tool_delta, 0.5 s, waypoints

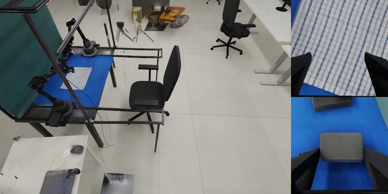R -1026 1297 1701, -17 53 -83, -98 0 20, 53. L -803 1146 1245, -17 81 56, 95 0 30, 66. Camera 1326, 0 78 62, 100 0 0

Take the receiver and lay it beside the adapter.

R493495504500500501494 L500500500500500500501
